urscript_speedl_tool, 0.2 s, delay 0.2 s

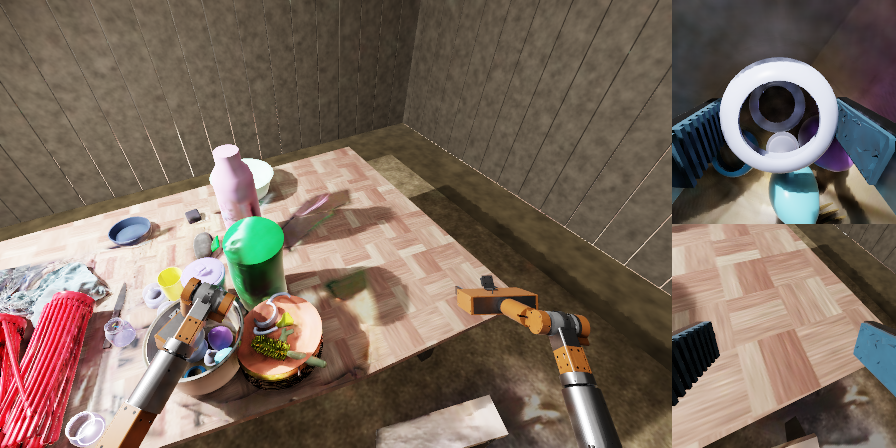R 397 755 539, 1 68 74, 100 -3 1, 88. L -383 786 421, -35 92 16, 46 1 89, 67. Base. Camera 885, 0 68 73, 100 0 0

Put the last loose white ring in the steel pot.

speedl(in_tool([0.000, 0.000, 0.000, 0.00, 0.00, 0.00]), a=5) # right
rq_move(0) # right
speedl(in_tool([-0.014, -0.001, 0.054, 0.01, 0.00, 0.01]), a=5) # left
rq_move(84) # left
set_base([0.000, 0.000, 0.00])
